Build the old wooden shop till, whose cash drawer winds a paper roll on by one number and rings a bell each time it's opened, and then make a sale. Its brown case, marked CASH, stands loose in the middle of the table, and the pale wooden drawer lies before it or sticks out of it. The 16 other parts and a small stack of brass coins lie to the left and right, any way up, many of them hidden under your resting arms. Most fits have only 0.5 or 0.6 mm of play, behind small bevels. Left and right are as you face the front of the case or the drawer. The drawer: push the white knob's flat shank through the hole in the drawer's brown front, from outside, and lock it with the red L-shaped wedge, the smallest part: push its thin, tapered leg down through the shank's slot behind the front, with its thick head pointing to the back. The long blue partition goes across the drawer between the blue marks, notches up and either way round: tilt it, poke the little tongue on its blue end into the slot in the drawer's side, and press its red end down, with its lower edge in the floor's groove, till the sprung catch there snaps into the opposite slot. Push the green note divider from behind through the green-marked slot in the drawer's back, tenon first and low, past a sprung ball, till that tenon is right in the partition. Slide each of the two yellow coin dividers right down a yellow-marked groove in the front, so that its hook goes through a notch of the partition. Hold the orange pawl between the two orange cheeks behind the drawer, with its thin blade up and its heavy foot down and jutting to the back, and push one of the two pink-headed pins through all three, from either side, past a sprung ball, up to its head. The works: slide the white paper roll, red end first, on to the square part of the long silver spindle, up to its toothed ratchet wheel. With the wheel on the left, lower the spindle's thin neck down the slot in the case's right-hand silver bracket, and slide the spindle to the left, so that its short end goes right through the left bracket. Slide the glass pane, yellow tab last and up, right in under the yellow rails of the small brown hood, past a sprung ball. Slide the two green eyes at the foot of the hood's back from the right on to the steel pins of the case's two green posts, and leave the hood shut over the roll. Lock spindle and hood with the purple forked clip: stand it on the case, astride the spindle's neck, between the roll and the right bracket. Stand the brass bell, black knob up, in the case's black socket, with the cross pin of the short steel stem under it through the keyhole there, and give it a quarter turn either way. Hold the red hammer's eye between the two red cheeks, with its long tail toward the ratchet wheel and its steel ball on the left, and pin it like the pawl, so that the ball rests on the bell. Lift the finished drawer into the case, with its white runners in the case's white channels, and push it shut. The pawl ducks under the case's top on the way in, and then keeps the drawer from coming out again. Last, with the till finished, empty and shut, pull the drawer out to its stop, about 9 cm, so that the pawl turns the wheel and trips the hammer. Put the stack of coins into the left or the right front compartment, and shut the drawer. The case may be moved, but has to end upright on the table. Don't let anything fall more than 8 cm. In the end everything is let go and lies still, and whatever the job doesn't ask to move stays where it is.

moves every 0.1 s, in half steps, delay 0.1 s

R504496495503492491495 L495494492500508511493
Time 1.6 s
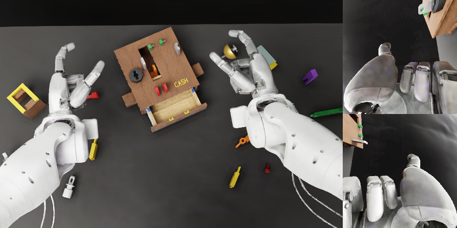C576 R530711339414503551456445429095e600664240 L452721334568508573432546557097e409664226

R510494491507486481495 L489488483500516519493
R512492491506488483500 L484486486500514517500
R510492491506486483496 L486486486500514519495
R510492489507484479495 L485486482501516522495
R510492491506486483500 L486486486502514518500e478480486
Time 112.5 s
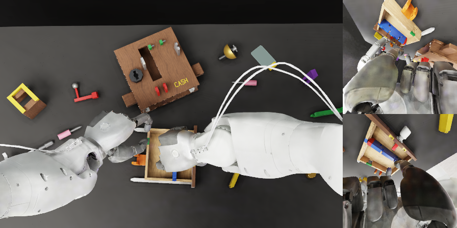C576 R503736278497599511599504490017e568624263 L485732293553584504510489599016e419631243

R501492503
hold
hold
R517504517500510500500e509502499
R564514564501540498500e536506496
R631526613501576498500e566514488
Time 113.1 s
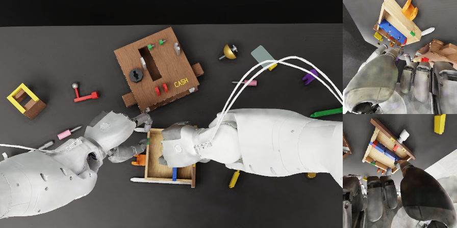C576 R507734282499599512598504482017e573621261 L485732293553584504510489599016e419631243

R704536635504600495500e588520479
R764542623505612491500e599522468
R798540586506614489500e596522458
R795534542505602487500e586520456
R745524505505580487500e565516460
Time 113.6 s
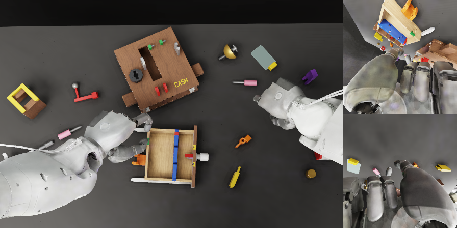C576 R579744312519598508532501405017e595626254 L485732293553584504510489599016e419631243

R650512490503548491500e539508474
R556504492501518496500e515502488
R509500499
hold
hold
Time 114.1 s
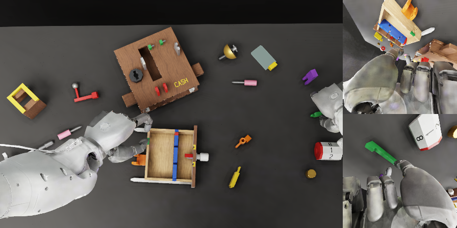C576 R598746311524597504511502401017e602628249 L485732293553584504510489599016e419631243

hold
R504512501
R506524502
R503520499
R502518501
R504522501502498501500
R504524499
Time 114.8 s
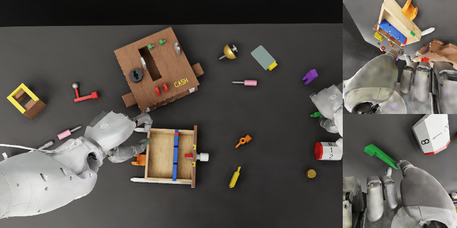C576 R600750312525597505511502401017e601632250 L485732293553584504510489599016e419631243

R504524499
R500514500499500502482
R498504499499500502482
hold
hold
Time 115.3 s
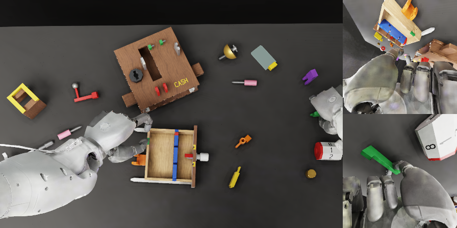C576 R600754312524597505512502401007e601635250 L485732293553584504510489599016e419631243

hold
R500470500
R500440500
R502418505
R501408503
R501446503
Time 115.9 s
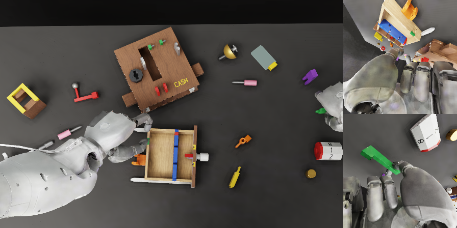C576 R600741311524597505512502401007e604626248 L485732293553584504510489599016e419630243

R502486505
hold
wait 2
L500470500
L500440500
L498418506
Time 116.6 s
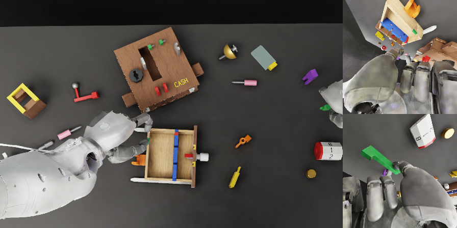C576 R600737312524597505512503401007e606621246 L485726292554584504511489599016e418625241

L496410505
L496406505
L498406506
L499406504500500500505
L499406504500500500505e473448456
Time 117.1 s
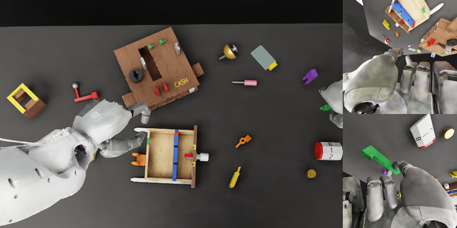C576 R600737312524597505512503401007e606621246 L485701292553585503511490599017e413609235

L499444504e482474472
L499486504
hold
hold
R484500498499494497496e494496504
R440498495495478490496e477488517
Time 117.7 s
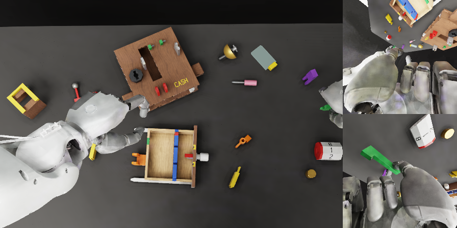C576 R599737311524597505513502401007e604621247 L485694293554584503511489599019e410604231

R388494487490458480496e452478532
R349488477489438471496e430470541
R328478464494424464496e412462543
R325470450503412456496e397458537
R329464436512404455496e387456530
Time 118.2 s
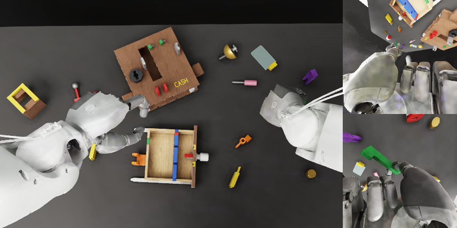C576 R559733302546586523567483428007e585613255 L485694293553584503511489599019e410604231

R341458428519402458496e383458519
R355456424526406465496e385462507
R373460420527412473496e393468497
R396466422524424481496e410476491
R424474434517442487496e431484490
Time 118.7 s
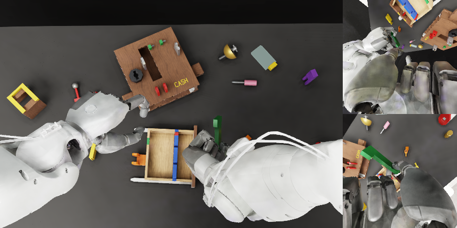C576 R522722281527561574594465495007e559604258 L485694293553584503511489599019e410604231

R457484459511466493496e460490492
R484494486504488499496e484496496
R496500499
hold
hold
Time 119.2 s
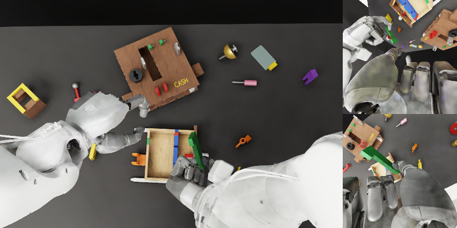C576 R517721275516557580593463507007e551602257 L485694293553584503511489599019e410604231

hold
L503498499504502499500e500500500
L510496502510510502500e503502503
L522494504518522504500e509504510
L533490503526534505500e514506514
L539490499531542507500e517508517
L543492494535548510500e519508518
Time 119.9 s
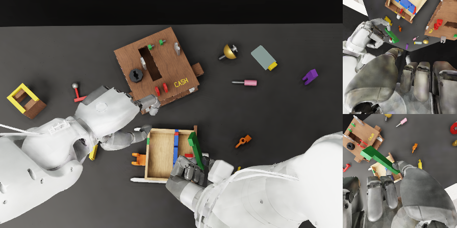C576 R517721275516557580593463508007e551602257 L491692294551586508535471589019e413606234

L545496487536552511500e520510520
L545502480538556512500e522512521
L540510476536558513500e524514521
L531516473533556514500e525512520
L525518473529552513500e522512516
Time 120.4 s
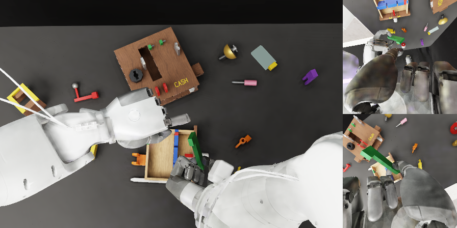C576 R517721275516557580593463508007e551602257 L502692289546588512573454550019e418608238

L518520474526546511500e518512515
L510520478521538512500e517510512
L505516485516528510500e512506509
L503508492509516505500e507504505
L501504496504508501500e503502503
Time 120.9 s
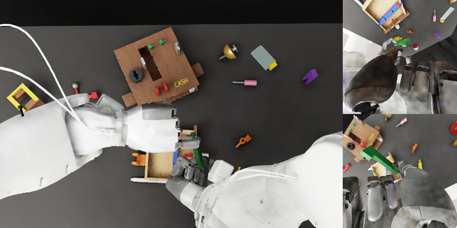C576 R517721275516557580593463508007e551602257 L506697284542590515589456511019e422611242

hold
hold
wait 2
L504508501500500500500
L508516503
L510518502499498502500
